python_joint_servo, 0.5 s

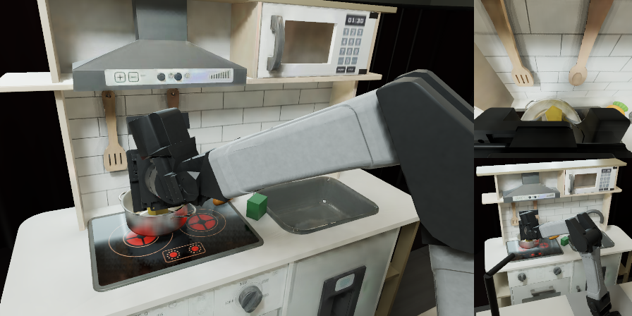R joints 30 108 78 3 29 13, 494 201 48, 92 -3 -38, -3 -100 0, 48. Camera -23 300 355, 82 -41 -39, -43 -90 5
arm.servo_j([0.525, 1.879, 1.365, 0.061, 0.508, 0.231])
arm.gripper.move(0.048)

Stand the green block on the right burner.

arm.servo_j([0.373, 1.571, 1.204, -0.026, 0.232, 0.093])
arm.gripper.move(0.049)
